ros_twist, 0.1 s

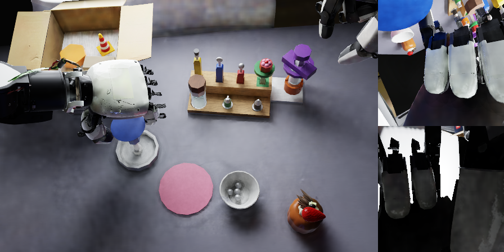R 546 -193 206, -30 71 -63, -92 -39 0, 38, tips 40 103 69, 43 40 74, 22 73 5, 37 71 -9, 48 71 -25. L 468 151 96, -46 -20 -87, 38 -92 1, 59, tips 43 -114 73, 43 -29 76, 22 -72 11, 34 -72 -3, 47 -70 -18. Camera 136 -7 712, 47 7 -88, 1 -100 -8

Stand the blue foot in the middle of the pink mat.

right_twist: {linear: {x: 0.000, y: 0.000, z: 0.000}, angular: {x: 0.00, y: 0.00, z: 0.00}}
right_gripper: {position: 0.044}
right_thumb: {thumb_x: 0.000, thumb_y: 0.000, thumb_z: 0.000}
right_index: {index_x: 0.000, index_y: 0.000, index_z: 0.000}
right_middle: {middle_x: 0.000, middle_y: 0.000, middle_z: 0.000}
right_ring: {ring_x: 0.000, ring_y: 0.000, ring_z: 0.000}
right_little: {little_x: 0.000, little_y: 0.000, little_z: 0.000}
left_twist: {linear: {x: 0.000, y: 0.000, z: 0.000}, angular: {x: 0.00, y: 0.00, z: 0.00}}
left_gripper: {position: 0.047}
left_thumb: {thumb_x: 0.000, thumb_y: 0.000, thumb_z: 0.000}
left_index: {index_x: 0.000, index_y: 0.000, index_z: 0.000}
left_middle: {middle_x: 0.000, middle_y: 0.000, middle_z: 0.000}
left_ring: {ring_x: 0.000, ring_y: 0.000, ring_z: 0.000}
left_little: {little_x: 0.000, little_y: 0.000, little_z: 0.000}
